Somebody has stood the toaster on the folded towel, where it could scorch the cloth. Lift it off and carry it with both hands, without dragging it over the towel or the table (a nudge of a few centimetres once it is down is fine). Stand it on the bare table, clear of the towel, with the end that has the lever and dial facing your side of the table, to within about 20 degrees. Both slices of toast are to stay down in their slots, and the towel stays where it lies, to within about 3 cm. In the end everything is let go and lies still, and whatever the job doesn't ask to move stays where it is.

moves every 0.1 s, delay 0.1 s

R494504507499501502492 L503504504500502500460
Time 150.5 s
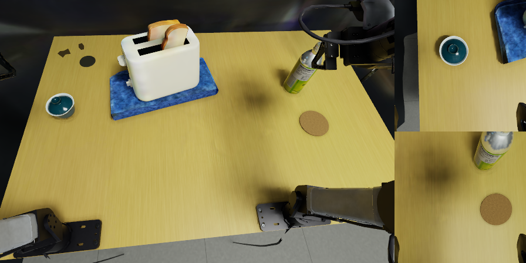C563 R577584336498590543600499507098 L400581320496586551600501507098

R487508514499502505492 L507509508501504499460
R476516527498503509495 L513517517502508498460
R467521537497505512500 L518521524504512498460
R458526546496507517500 L523523532507516497460
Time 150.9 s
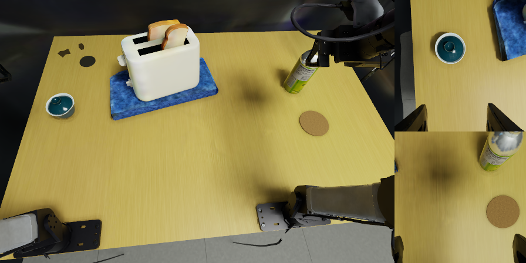C563 R573587340495591541600503506091 L402587322499588548600500504040

R452527552496509520500 L525524537509518497470
R449527554497510523500 L527524540510520496485
R447526554497511524500 L528525543511522496500
R445523554498512526500 L530525544511524495500
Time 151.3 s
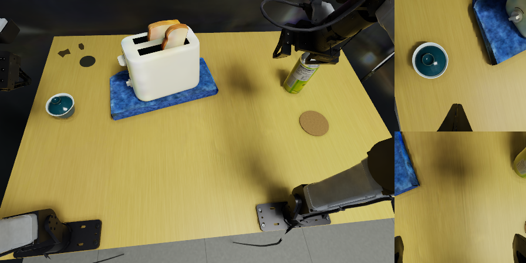C563 R560599355482592534598519498091 L409597329510587549599496488000

R444522555497512528500 L531526544512525495500
R442520556497512530500 L533526543512527494500
R440518557497513532500 L535526543513529493500
R440516553497513534500 L536525541513531493500
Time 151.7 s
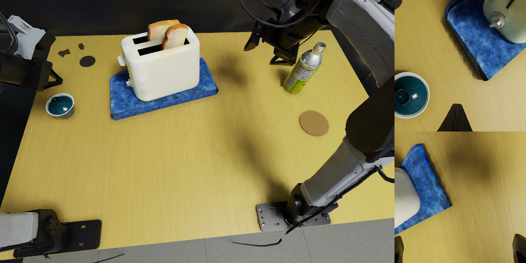C563 R543613372463588531588544482091 L418611341528583549592491463000

R441514549497513536500 L536524539514532492500
R445511543496513537500 L536522534514533492500
R448511538495513537500 L535520530514534492500
R453512529494512537500 L534516525514534492500
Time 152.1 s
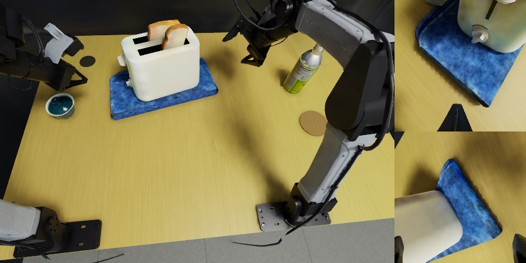C563 R530620384444576533569565469091 L425621350544578544580488441000

R456511524493512537500 L532510523514534491500
R463506517494510534500 L528500520515532491500
R468499514496509532500 L525497515514529491500
R475494510499507526500 L522495507510524492500
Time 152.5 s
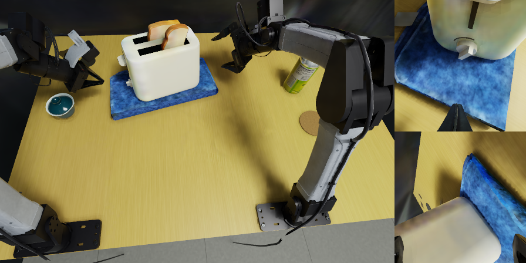C563 R519628389427557537537579452091 L432628357562571534556490418000

R480491508500505521500 L519495502507520493500
R485489507502502515500 L516494499504514494500
R488490505502500510500 L512494497503510495500
R491494503502498506500 L510494497501506495500
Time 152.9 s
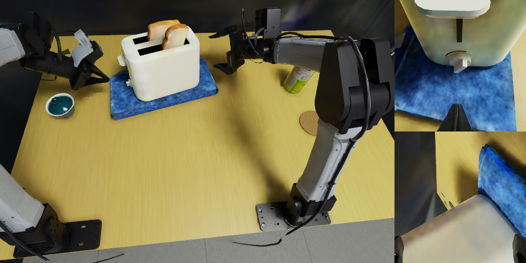C563 R516628391422546542522583449091 L434629358568568529545493411000

R492498500501498503500 L509494498501504495500
R493501499501498502500 L508494500501504495500
R493501499501498502500 L508494500501503496500
R493502499501497501500 L508495500500503496500
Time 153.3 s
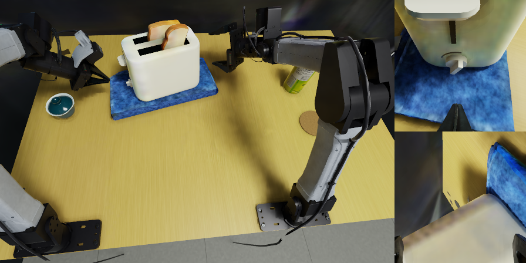C563 R516626392421544543520584450091 L435629357569567528543493410000

R493502499501497501500 L508495500500503496500
R493502498501497501500 L508495500500503496500
R493502499501497501500 L507494500500503496500
R493502498501497501500 L507495500500503496500
R494502499501497501500 L508495500500503496500
R493502499501497501500 L507495500500502496500
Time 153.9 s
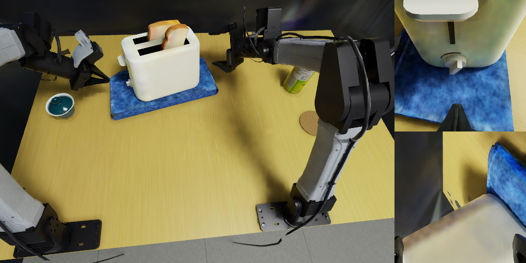C563 R516626392421543543519585450091 L435629357569567528542494410000

R493502498501497501500 L507495500500502496500
R493502499501497501500 L507495500500502496500
R493502498501497501500 L508495500500502496500
R493502499501497501500 L507495500500502496500
R493502498501497501500 L507496501500502496500
R493502499501497501500 L506496501500502496500
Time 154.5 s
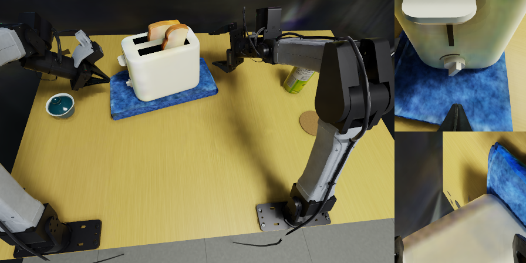C563 R516626392421543543519585450091 L435628357569566527542493410000

R493502498501497501500 L505496501500502497500
R493502499501497501500 L505496501500502497500
R493502498501497501500 L505497501500502497500
R493502499501497501500 L505497500500502497500
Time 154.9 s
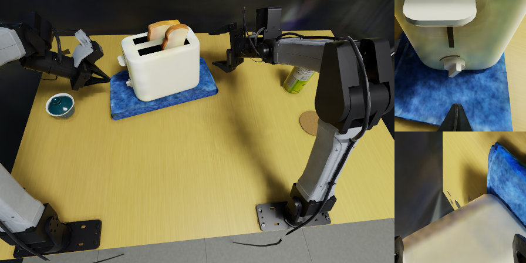C563 R516626392421543543519585450091 L436628357570566527542493409000

R493502498500497501500 L505497500500502497500
R493502498501497501500 L505497500500502497500
R493502498501497501500 L505497500500502497500
R487505497 L514501504500502497500
R480508495501498501500 L523504507501502498500
R472511492 L529507511
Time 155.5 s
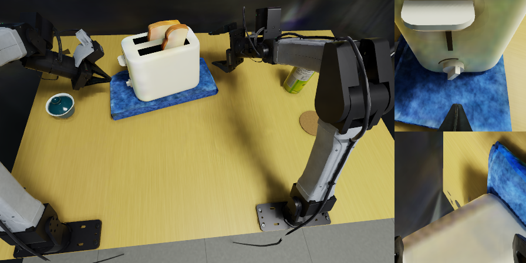C563 R514626391420543542519585451091 L438629358571565526540493409000

R469514490 L529508513
R473510493 L522508513
R479507496 L515508513499497500500
R476503490501496502500 L516500512502499498500
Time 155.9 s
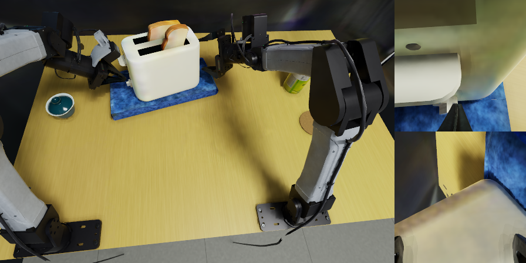C563 R506629387419543540520584450091 L447630360573564524537493407000

R469502481499491504500 L520492512505501495500
R460501468497484506500 L527481511509505492500
R449500454495477508500 L535472511512508489500
R440499441493471510500 L543465510515512486500
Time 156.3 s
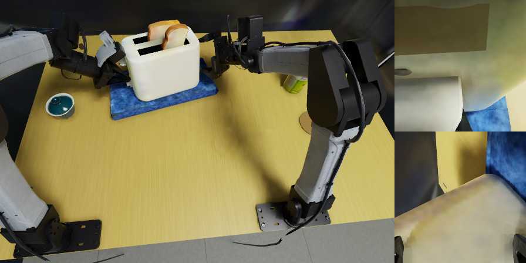C563 R504629386419543540520585451091 L450631361573563524537492408000

R431498428491466512500 L551458510518515483500
R428497424489464513500 L553456509519515482500
R426496421488463514500 L555454509520516481500
R427496421488463514500 L555455508519516481500
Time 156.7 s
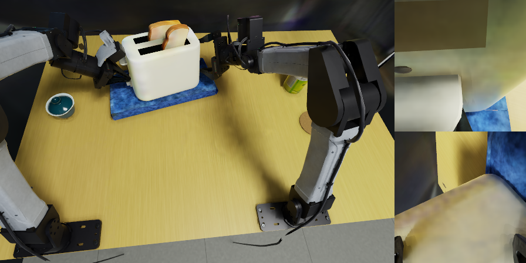C563 R504629386419543540521585452091 L450631361573563524537492408000

R427496421488464514500 L555455508519516481500
R427494422489463514500 L555453509520516481500
R426491423490463514500 L556451509521517481500
R425482424493462516500 L557446509522517480500
R424473426496461517500 L558440509524518478500
R422465426499461518500 L559434509525519477500
R421457427502460519500 L560428509527520476500
R421447427504459520500 L561421507527520475500
R421438427506459521500 L561414506528521474500
R421432426505459520500 L561408504527521475500
R421425425505458520500 L561403502526521475500
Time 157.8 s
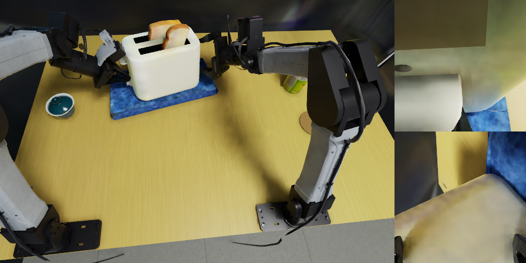C563 R504629386419543541520585452091 L450630361573563524538492408000

R422416424505458520500 L561396500526521475500
R422407423506458520500 L561391499526521475500
R423399422508458520500 L560388499527521474500
R423392421511457520500 L560385500528521474500
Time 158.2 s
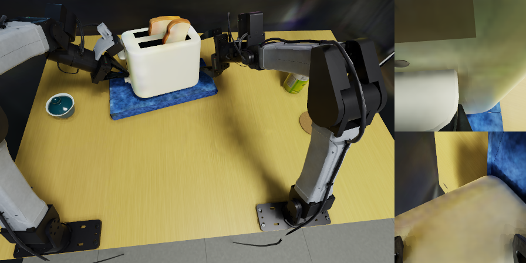C563 R504626387420545539519582446091 L450624361573564522538489408000

R422391422514457521500 L561387501530521474500
R422393422515457522500 L561390501531521474500
R422403421515456522500 L561400500531521474500
R422411419514456521500 L561407498530521475500
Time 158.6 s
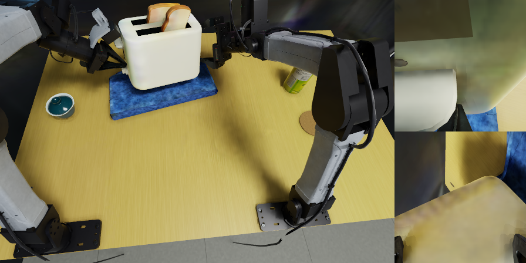C563 R504619388420544541519583447091 L450617363573564524538491408000

R421415418513455521500 L561411497529521475500
R421416419514455522500 L561411497529521475500
R421415419514455522500 L561411497529521475500
R421415419515455522500 L560411497529521475500
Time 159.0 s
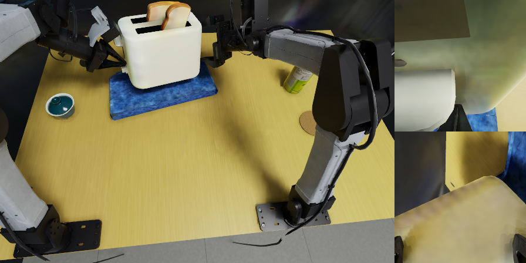C563 R504618388420545541519582446091 L450616363574564524538491408000

R421415419515455522500 L560412497529521475500
R421416419515455522500 L560412497530521475500
R421415419515455522500 L561412497530521475500
R421419415514453522500 L560412497531519476500
R421423411512450522500 L559411497533517476500
R422424406511447523500 L558409493535513477500
